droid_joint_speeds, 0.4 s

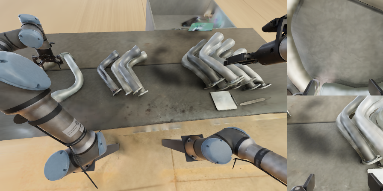R joints -73 -53 -111 -78 80 16, 372 -455 426, 49 -2 -87, -2 -100 1, 88. L joints -65 -120 -75 -82 112 -5, 611 635 169, -26 29 -92, 43 -82 -38, 88. Camera 81 -3 749, 42 -6 -91, -7 -100 3

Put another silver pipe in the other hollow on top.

[0.00, 0.00, 0.00, 0.00, 0.00, 0.00, 0.00, 0.30, -0.27, 0.36, 0.03, 0.10, 0.21, 0.00]
